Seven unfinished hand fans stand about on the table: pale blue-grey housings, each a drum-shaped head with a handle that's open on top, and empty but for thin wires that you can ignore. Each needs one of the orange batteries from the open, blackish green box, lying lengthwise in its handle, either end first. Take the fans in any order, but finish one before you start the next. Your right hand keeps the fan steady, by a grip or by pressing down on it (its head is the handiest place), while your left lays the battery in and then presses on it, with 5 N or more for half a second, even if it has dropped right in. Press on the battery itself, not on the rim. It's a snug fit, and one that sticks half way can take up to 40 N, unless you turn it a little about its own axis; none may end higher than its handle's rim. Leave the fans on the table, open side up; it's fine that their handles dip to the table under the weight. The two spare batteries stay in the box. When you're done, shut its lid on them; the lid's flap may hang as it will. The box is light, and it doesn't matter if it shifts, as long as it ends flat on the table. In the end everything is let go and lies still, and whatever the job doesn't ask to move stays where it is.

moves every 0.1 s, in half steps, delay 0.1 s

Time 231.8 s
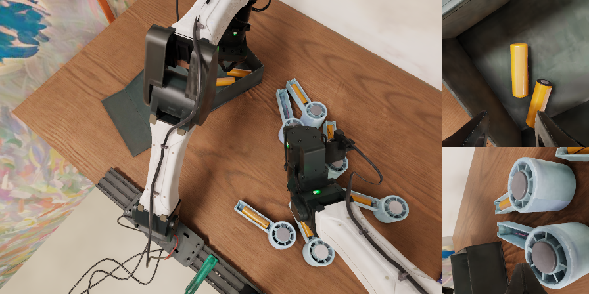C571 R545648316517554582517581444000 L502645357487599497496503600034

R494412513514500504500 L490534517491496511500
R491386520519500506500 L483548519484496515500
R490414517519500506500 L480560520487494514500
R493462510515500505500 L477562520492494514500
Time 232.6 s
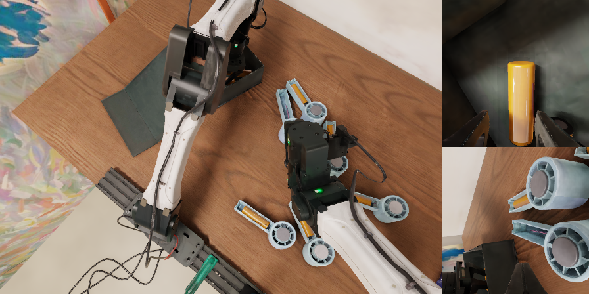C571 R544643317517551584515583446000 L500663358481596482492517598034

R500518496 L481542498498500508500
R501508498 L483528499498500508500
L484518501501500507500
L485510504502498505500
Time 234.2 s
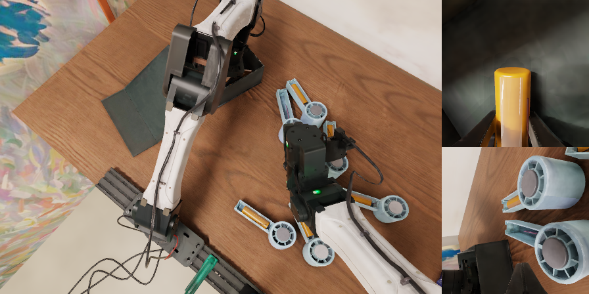C571 R544646316517552584516582445000 L500669358479596481492518598021

L495444520511500501490
L494448519511500501490
L494448519511500501490
L494456519511500501490
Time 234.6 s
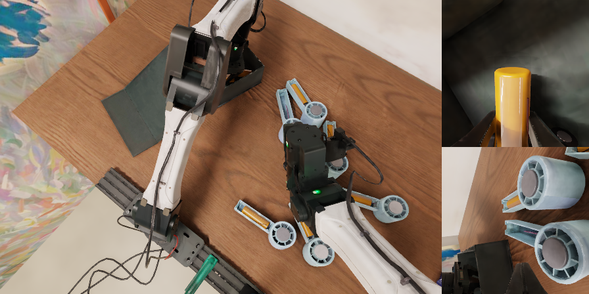C571 R544646316517552584516582445000 L500664357479596480492518598021

L494458519511500501490
L493458516511500501490
L493456516511500501490
L492454514511500501490
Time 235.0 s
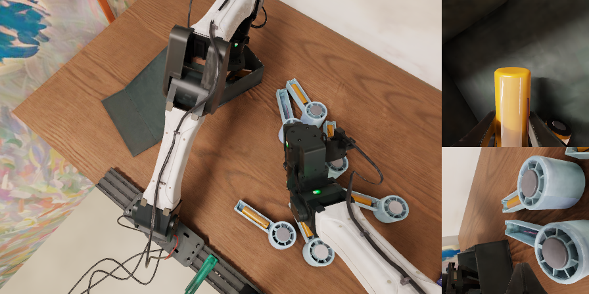C571 R544646316517552584516582445000 L500662358479596481492518598021

L493454516511500501490
L493458516511500501490
L493462516513500501490
L492468514511500501490
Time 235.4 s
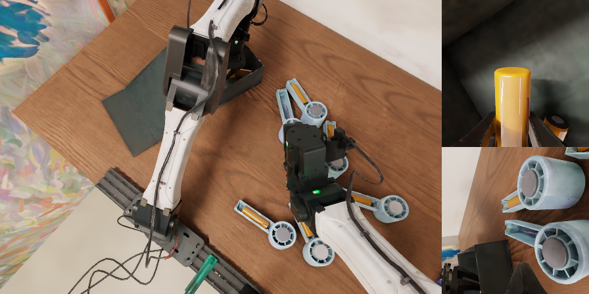C571 R544646316517552584516582445000 L500660358479596481492517598021

L492468514511500501490
L492468514511500501490
L492468514511500501490
L492468514511500501490
L492470514510500502490
L494470513511500501490
L498474510509500500490
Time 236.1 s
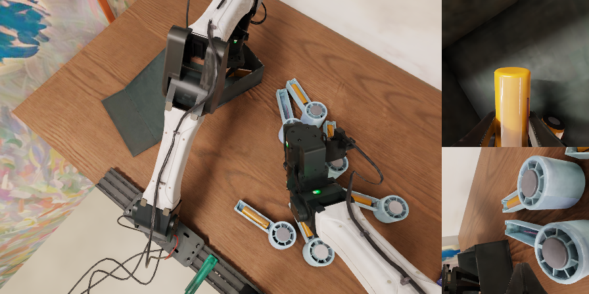C571 R545646316517552584516582445000 L499659359479596483492516598021

L498478505506500501490
L498484505
L498484505
L498486505
L499486506
L500484504
L500486504
L498486504
L498486504
L498486504
L498486504
L498486504
L498486504
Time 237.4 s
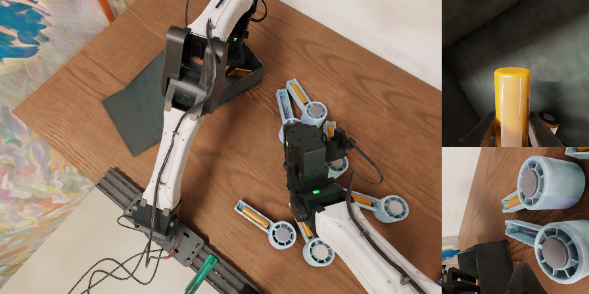C571 R545646316517552584516582445000 L499658359479596484492514599021

L499488502
L499492502
L500496500
hold
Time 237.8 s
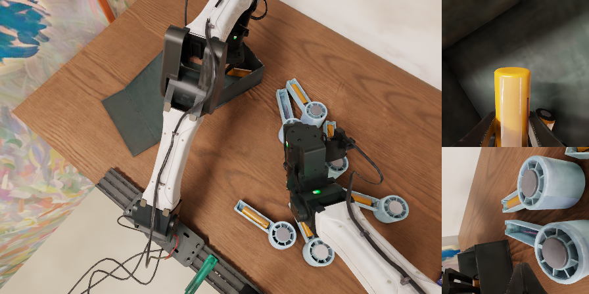C571 R545646316517552584516582445000 L499656360478597486492513599021

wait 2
L500492496501502498490
L498484490499506497490
L514452480504520500490
L529428469510534502490
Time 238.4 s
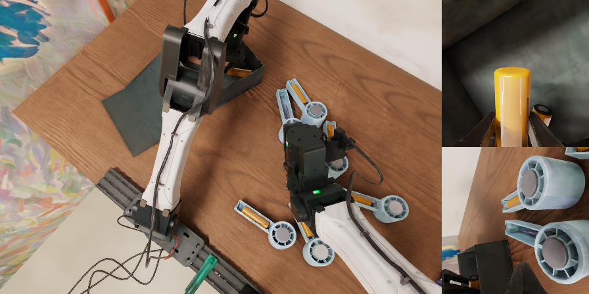C571 R544646316517552584516582445000 L499653360479597488493510599021

L556426449508566510490
L587436430502598519490
L599470422497614525490
L593498426494618528490
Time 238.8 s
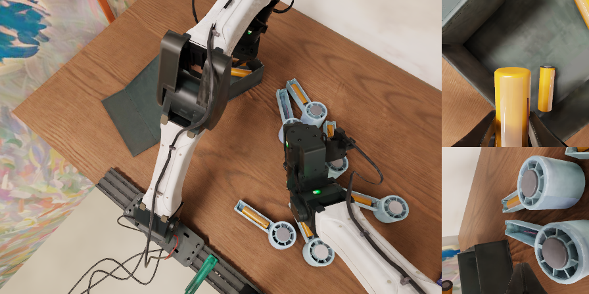C571 R544646316517552584516582445000 L509638352475597504524502597021

L583512434502618525490
L577510436508620521490
L574504439512616517490
L570504442512612517490
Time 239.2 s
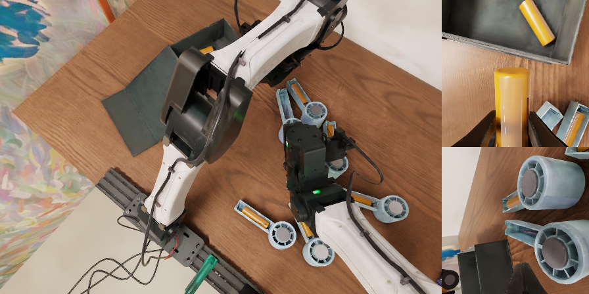C571 R544646316517552584516582445000 L525637342477594525574500567021

L561528453510598518490
L556554460507586519490
L535574476500558520490
L519580487495536520490
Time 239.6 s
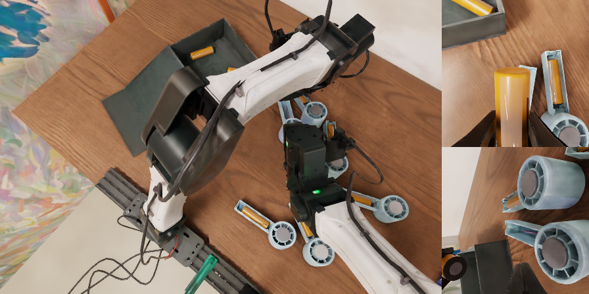C571 R544646316517552584516582445000 L537638336493590542596495527021

L509568495495520515490
L506566496494512513490
L500564491493510515490
L498562490493508516490
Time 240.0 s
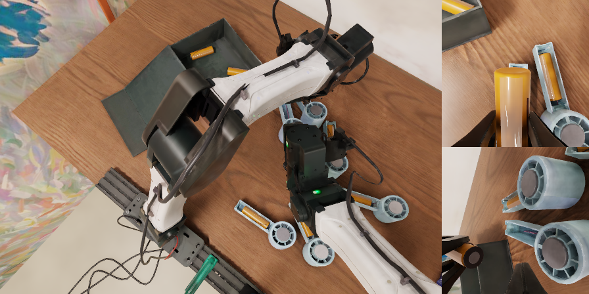C571 R544646316517552584516582445000 L539641336496590544598495518021

L496556489493508516490
L498554490493506515490
L498552490492506514490
L499552488492506514490
L499552488492506514490
L499552488492506512490
L501552489492506512490
L499552488492506514490
L499552488492506512490
L501552489492506512490
L499552488492506514490
L499552488492506514490
L500500500500500500490
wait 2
L503502497
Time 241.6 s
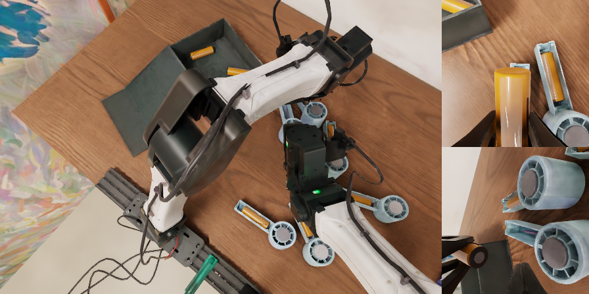C571 R544646316517552584516582445000 L539642336496590544598496518021

L505504498
L503504499
L506510496499504502490
L508514493498504504490
L509520491498506505490
L509524491497508507490
L510528487497510507490
L510528487497508507490
L509528489497508507490
L507528490497506507490
L506528492497506507490
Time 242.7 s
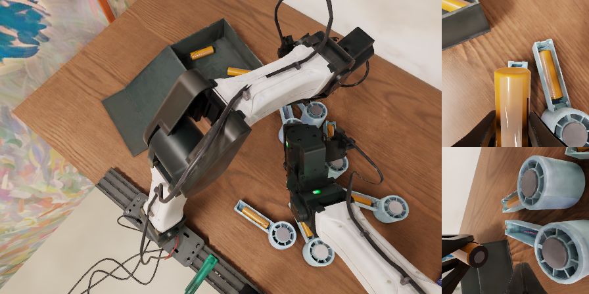C571 R544646316517552584516582445000 L540642336496590544598496517021

L506528492497506507490
L506528492497506507490
L506528492497506507490
L506528492497506507490
L503528493497506507490
L500528496497504507490
L497524497497502507490
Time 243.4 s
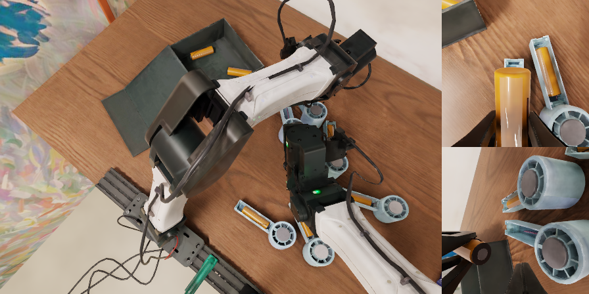C571 R544646316517552584516582445000 L541643335497590544599497515021

L495520498498502505490
L497518497
L497518497
L495518496
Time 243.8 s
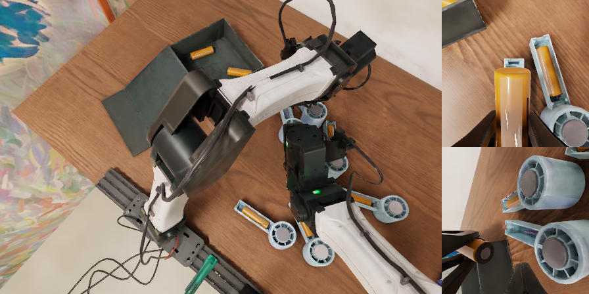C571 R544646316517552584516582445000 L541643335496590544599497514021

L495518496
L495518496
L495516498
L495516498
L496514498
L496514498
L496514498
L496514498
L496514498
L496514498
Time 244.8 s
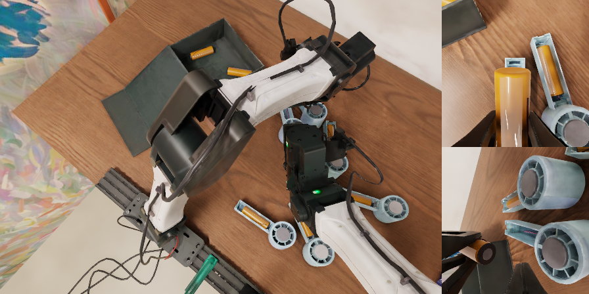C571 R544646316517552584516582445000 L541644335496590544599498514021

L496512498
L498506499
hold
hold
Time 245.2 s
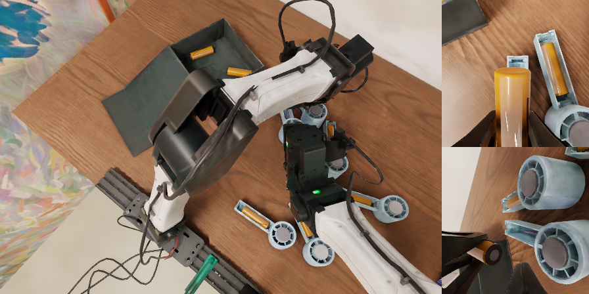C571 R544646316517552584516582445000 L540646335495590543599499514021

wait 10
R500512500 L508504506501498498490
R500524500 L518510515501496498490
R502546496 L515528516502494501490
R502562495 L511538514502492501490
R501560494 L505536509503492499490
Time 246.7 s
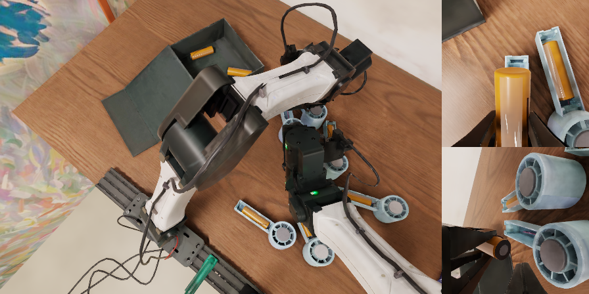C571 R544649317517551585515583447000 L541650336492590542599502514021

R502548495 L498538504502494501490
R502538492494498499500 L494538499
R501534487492498498500 L493538497
R499538484489498499500 L495530496
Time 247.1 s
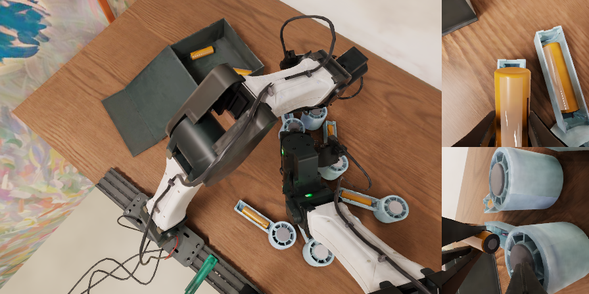C571 R545655316517552584516583446000 L542656337492590543599502515021

R498548479486496498500 L495524496
R500558476483496499500 L497516497
R500570471479496497500 L495514496
R499554478484496497500 L497508497
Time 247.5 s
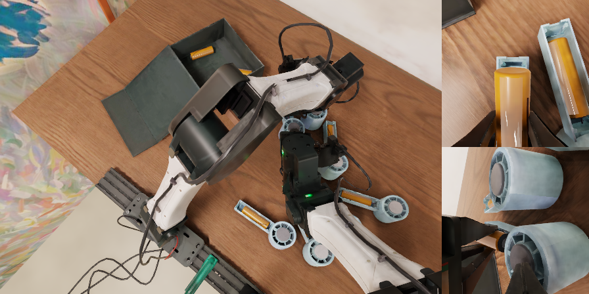C571 R545655316517552584516583446000 L542660337491590543599502515021

R501542483487498499500 L497506497
R502536486490498498500 L497504497
R501530487492498498500 L497506497
R501524489492498498500 L497504497
R500518491494498499500 L497504497
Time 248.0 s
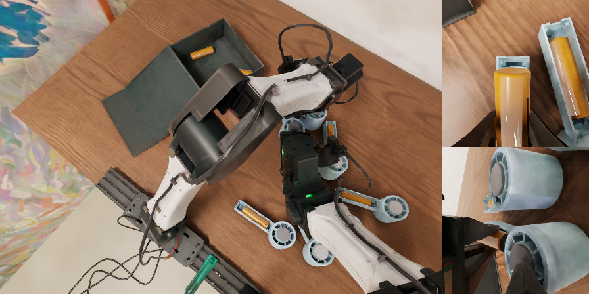C571 R545655316517552584516583446000 L542660337491590543599503515021

R498514495 L497504497
R498508495498498499500 L497504497
R498502499 L497504497
R499502497 L499504497
hold
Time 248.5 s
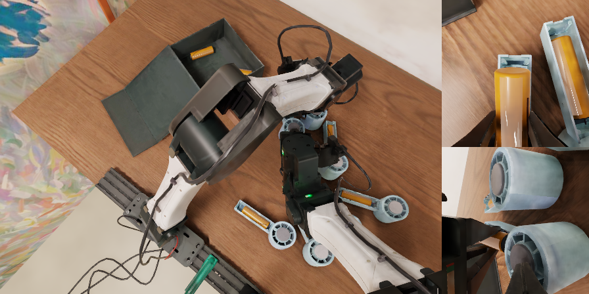C571 R545655316517551584516583446000 L541660337491590543599503516021

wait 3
R499518493496498500500
R499536488492498498500
R499546484487498499500 L500502500
R500556480486496498500 L500504500
R502564477481496498500 L500504500
R501576470479496497500 L500506500
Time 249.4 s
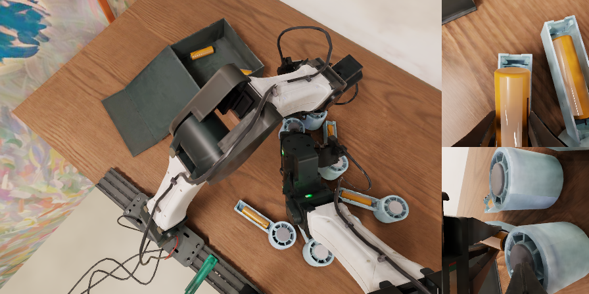C571 R545655316517551584516583446000 L541661336491590543599502517021

R500574471479496497500 L501506498
R500574471479496497500 L501506498
R502574472479496497500 L501506498498500499514
R502574472479496497500 L501506498498500499510
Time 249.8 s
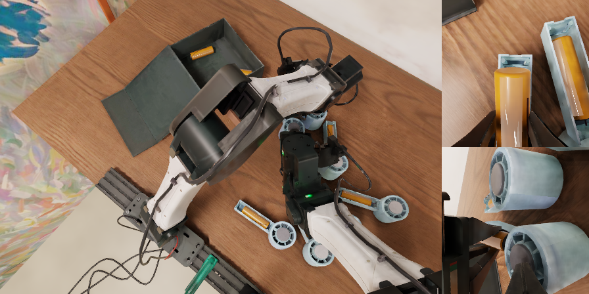C571 R545655316517551584516583446000 L541661337490589544599502517022

R500574471479496497500 L504480502499500497506
R500574471479496497500 L507452503501500494500
R500574471479496497500 L510442507503500493500
R503574470479496497500 L517432512505500489500
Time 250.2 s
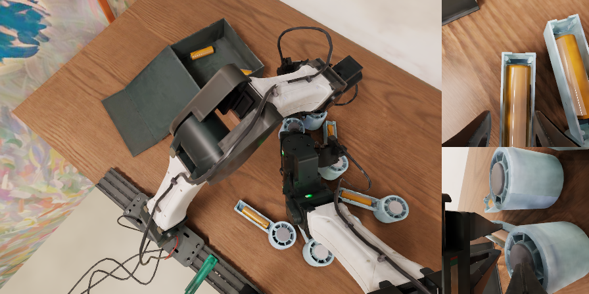C571 R544655316517551584516583446000 L541660336489590543598504517031

R503576470479496497500 L518438513506500487492
R503574470479496497500 L518444513508500488492
R501574470479496497500 L512472508504500491484
R501574470479496497500 L506496505502500495485
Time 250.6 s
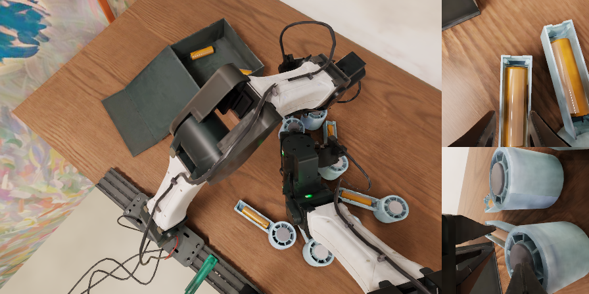C571 R544655316517551584516583446000 L541658337489590543598504517020

R501576470479496497500 L504508502502500496489
R501576470479496497500 L498522499499500497493
R501576470477496496500 L495526496
R501576470477496496500 L495526496
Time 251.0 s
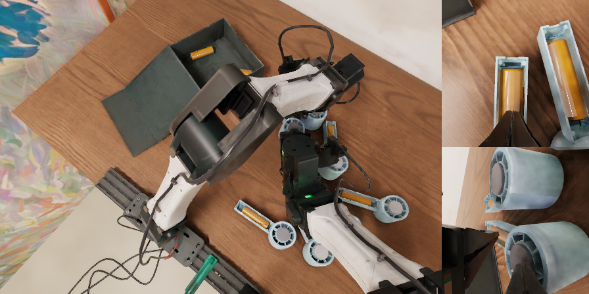C571 R544655316517551584515583447000 L542660337491589544599502517000

R501576470477496496500 L494526493495500502500
R503576470477496496500 L494528489492502503500
R503578470477496496500 L489540480487502505500
R503578470477496496500 L486554474481502507500
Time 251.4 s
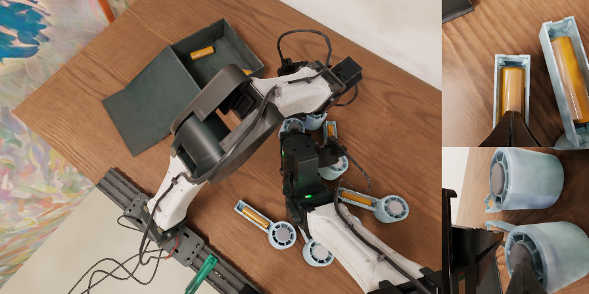C571 R544655316517551584515583447000 L542662337491589545599502517000

R501578470477496496500 L483566466476502509500
R502578468477496496500 L478580457471502511500
R502580468477496496500 L474588451466502511500
R502582468476496495500 L472596446464502512500
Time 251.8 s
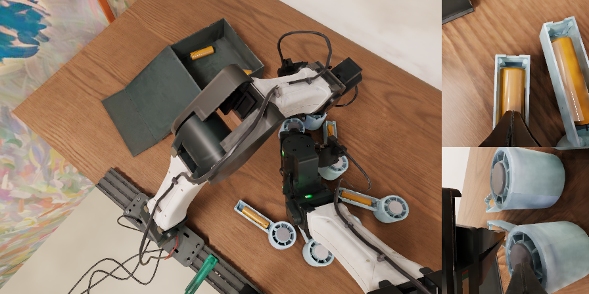C571 R544655317516551585515584447000 L542662337490589545598502517000

R504582467476496495500 L475594445465504510500
R505584465476498495500 L476592443463504509500
R506586463474498495500 L476590441463504509500
R506588463474498495500 L476590441461504509500
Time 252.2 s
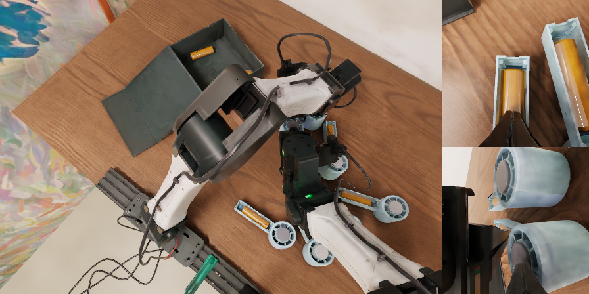C571 R544655317516550585515584448000 L541663338489588546598503517000

R506564472480500495500 L483566455471502506500
R506542483486500496500 L491542472479502503500
R507524490493502497500 L495522482487502500500
R506508496496502498500 L501502494493502497500
R504508495 L501504494493502497500
R502510496 L500506491492502498500
R502510495 L499506488490502498500
R502510495 L499506488490502498500
R502510495 L499506488490502498500
R502510495 L499506488490502498500
R504510495 L499506488490502498500
R504510495 L500506491492502498500
R502510495 L502506492492502498500
R502510496 L502504492493502497500
R502510496 L502504492493502497500
R502510496 L502506490493502497500
R502510496 L502506490492502498500
R504492491 L507478494494502495500
R505474485498502499500 L513450500497502492500
R533448471495502498506 L514406504501500489500
R562418460495504496506 L513364510508496488500
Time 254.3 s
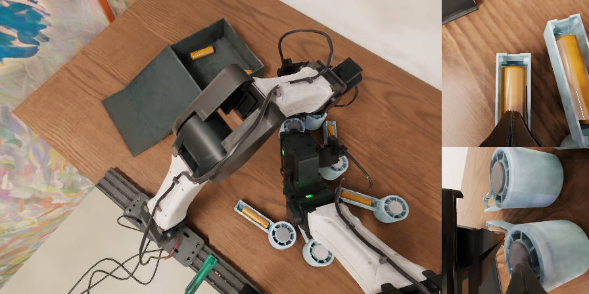C571 R544655315516553583516582445000 L541661336488590542598505517000

R601408452491506496510 L495348526535480476509
R633404455492508494509 L477344540560464466509
R636396463494506493512 L439382538577446462515
R625394467494502493508 L408430528580434464509
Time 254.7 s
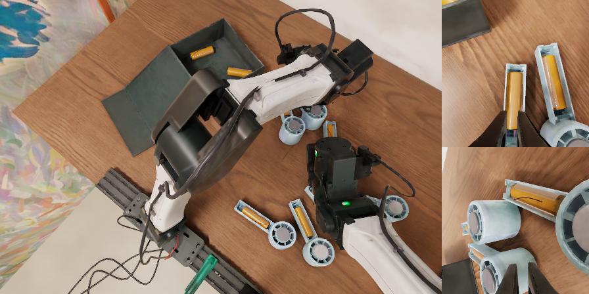C571 R561652304521566572516570431011 L540645337494585552596491525010

R614404466493500492512 L386462509581430462513
R614404471493498492508 L374466497580428460510
R608402479495496491510 L360456480582428456514
R606400485498496490507 L352450472583428452509
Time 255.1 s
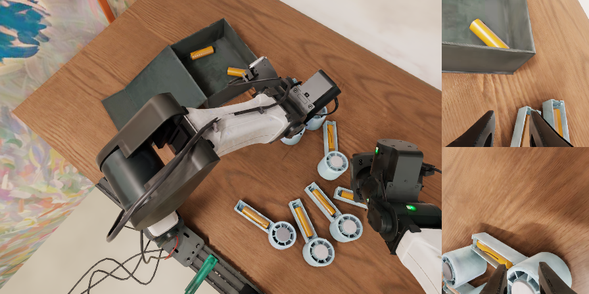C571 R581649293524579556514555417026 L524644338490562578579457544028

R595402490501494487509 L345456458581432449512
R591404493503496488506 L341460449578434450508
R577406500508496488505 L344476442568440452511
R568408505510496487500 L354490440563446454507
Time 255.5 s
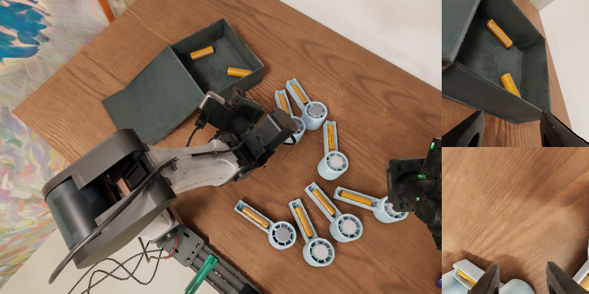C571 R596646286525585546514544411037 L502642331478534592548422540043

R550418510512496488500 L396522459538464465505
R538426513512498488500 L434550476513480475500
R527432517514498489500 L471558496498492486500
R522436519516500490500 L491558505490500489500
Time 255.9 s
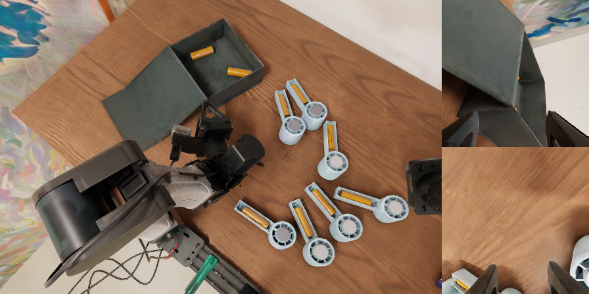C571 R602642284525586544516541410038 L487648324469523592526409532050

R520438518515500491500 L501540507491502491500
R520440518515502491500 L501526507493504492500
R520440518517502492500 L499510506497500492500
R520440518517502492500 L498502504
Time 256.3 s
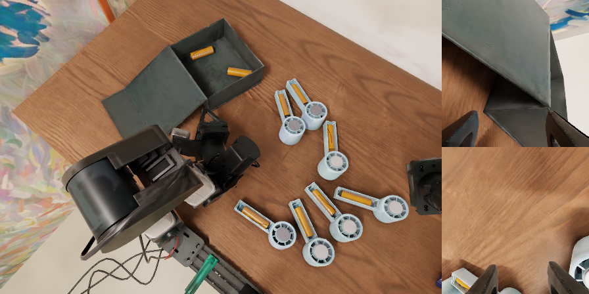C571 R602642284525586544517541410038 L487656324472530591524410537050

R519440517517502492500 L498496504
R519440517515502491500 L498492505
R519440517515502491500 L498492505505496498500
R518440519517502492500 L498490505505496498500
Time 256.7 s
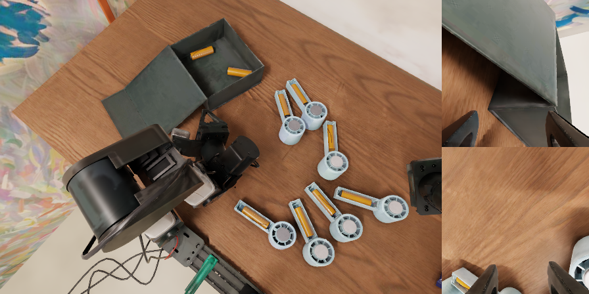C571 R602642284525586544517541410038 L487657324473532591523411538050

R520440520518502490500 L496490505
R520440520518504490500 L494490504
R520440518518504490500 L496490505
R520440518518504490500 L494490504
R520440518518504490500 L494490504
R520440518517504492500 L494490504
R518440519517504492500 L496490505
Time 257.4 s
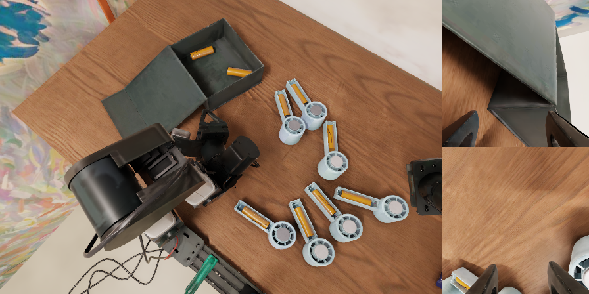C571 R602642284525586544517541410038 L487657324473532591523410538050

R519444517515502491500 L496490505
R515448516515502491500 L496490505
R516450514515502491500 L496490505
R516450514514502493500 L496490505
R514450513512502492500 L497490503
